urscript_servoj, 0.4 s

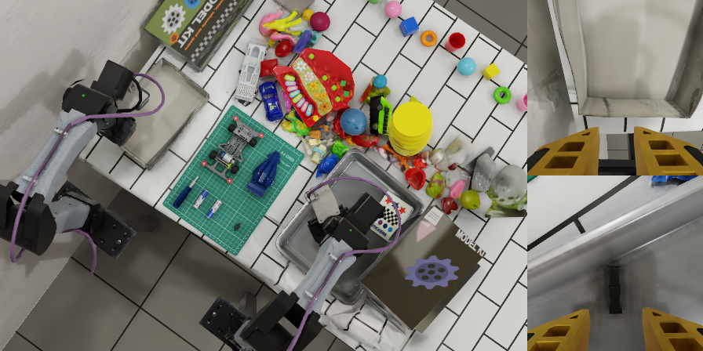R joints -5 103 64 -45 -14 -68, 333 -217 45, 12 23 -97, 90 -44 0, 33. L joints 13 80 58 -68 -1 12, 216 283 113, 0 1 -100, 2 -100 -1, 20. Camera 213 -105 1422, 8 5 -100, 60 -80 1
servoj([-0.0810, 1.7923, 1.1181, -0.7938, -0.2441, -1.1815]) # right
rq_move(164) # right
servoj([0.2335, 1.3943, 1.0118, -1.1897, -0.0114, 0.2100]) # left
rq_move(199) # left

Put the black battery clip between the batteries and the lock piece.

servoj([-0.0664, 1.8310, 1.0821, -0.7183, -0.2370, -1.1581]) # right
rq_move(161) # right
rq_move(200) # left
